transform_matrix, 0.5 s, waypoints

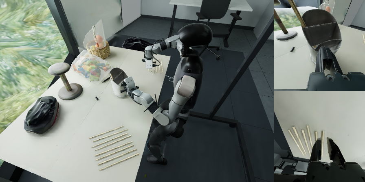R 267 -278 40, -1 -16 -99, 96 28 -5, 14. L 357 41 117, 77 -60 -22, -62 -79 1, 0. Camera 77 655 757, 21 -66 -72, -95 -30 0
right matrix: -0.283 0.959 -0.006 0.267 0.947 0.279 -0.159 -0.278 -0.151 -0.051 -0.987 0.040; gripper: 0.014
left matrix: 0.180 -0.618 0.765 0.357 -0.135 -0.786 -0.603 0.041 0.974 0.005 -0.225 0.117; gripper: 0.000

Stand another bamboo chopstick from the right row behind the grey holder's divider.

right matrix: -0.268 0.963 -0.007 0.268 0.950 0.263 -0.169 -0.285 -0.161 -0.052 -0.986 0.014
left matrix: 0.204 -0.616 0.761 0.356 -0.146 -0.788 -0.598 0.042 0.968 0.011 -0.251 0.112
